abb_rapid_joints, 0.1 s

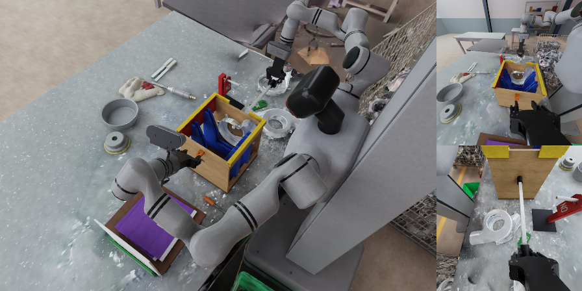R joints 28 61 -101 -73 -87 -92 98, 310 -348 145, 0 27 -96, 100 -3 0, 24. L joints -25 -54 86 75 57 97 -110, 316 237 302, 9 -70 -70, -99 -13 0, 44. Camera -27 595 1090, 31 -46 -83, -83 -56 0
T_ROB_R: MoveAbsJ [27.8,60.5,-101.3,-73.4,-87.5,-92.5,97.9], vmax, fine, tool0;
T_ROB_R: g_MoveTo 24.3;
T_ROB_L: MoveAbsJ [-24.6,-54.1,86.3,74.8,56.9,96.6,-110.4], vmax, fine, tool0;
T_ROB_L: g_MoveTo 43.7;

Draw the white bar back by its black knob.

T_ROB_R: MoveAbsJ [27.3,59.9,-101.2,-71.7,-87.8,-92.5,96.0], vmax, fine, tool0;
T_ROB_R: g_MoveTo 0.0;
T_ROB_L: g_MoveTo 44.2;
